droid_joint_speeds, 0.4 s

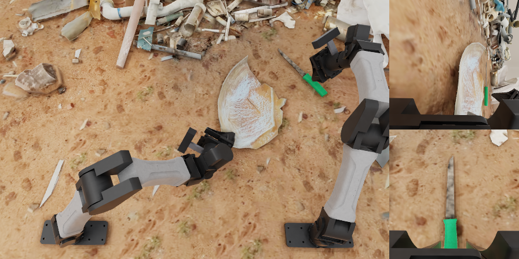R joints -11 143 132 -54 -21 -44, 551 -453 54, 45 28 -85, 59 -81 5, 44. L joints -66 129 77 13 -40 -103, 304 -114 37, 83 -28 -48, 36 -38 85, 44. Camera -29 -6 910, 39 1 -92, 1 -100 -1

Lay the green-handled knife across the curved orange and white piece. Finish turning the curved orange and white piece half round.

[0.00, 0.02, 0.05, -0.04, 0.00, -0.01, 0.41, 0.00, 0.00, 0.00, 0.00, -0.01, 0.00, 0.41]
